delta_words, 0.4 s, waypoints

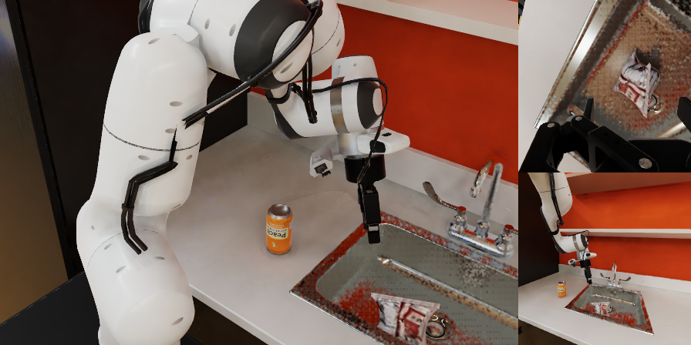R 225 720 890, 14 92 -36, 9 35 93, 87. Camera 953, 0 54 84, 100 -1 0

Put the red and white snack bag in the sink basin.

R right 1 down 2 away 1 tipaway 0 open 1
